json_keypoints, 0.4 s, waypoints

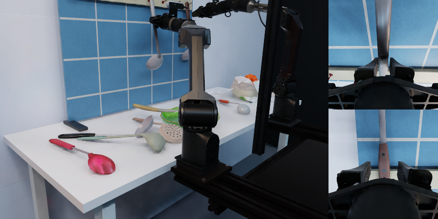R 497 -329 462, 99 -2 -17, 2 100 0, 46. L 530 -55 424, 98 -8 16, 8 100 4, 24. Camera -402 839 358, 67 -69 -27, -72 -70 1
{"right": {"points": [378.7, -326.3, 482.6, 496.1, -362.2, 462.1, 497.7, -296.0, 462.1]}, "left": {"points": [412.4, -44.8, 404.6, 532.2, -32.7, 424.5, 528.8, -76.6, 422.9]}}

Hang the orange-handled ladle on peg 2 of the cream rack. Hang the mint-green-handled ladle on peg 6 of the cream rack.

{"right": {"points": [375.6, -328.1, 474.0, 492.0, -364.5, 449.3, 494.0, -298.6, 449.7]}, "left": {"points": [414.7, -45.7, 407.6, 533.2, -46.3, 429.0, 531.4, -66.2, 428.8]}}
